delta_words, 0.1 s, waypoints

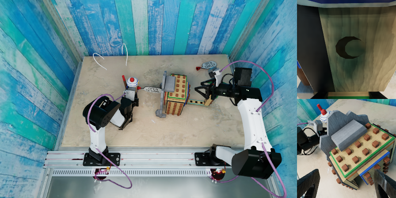R 234 661 441, -74 46 49, 65 31 70, 60. L -117 876 552, 16 19 97, 99 1 -17, 31. Camera 943, -2 87 49, 100 2 0

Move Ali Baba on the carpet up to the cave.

R right 0 tipaway 0 open 1 L right 11 down 3 near 2 tipnear 1 tipright 1 close 31
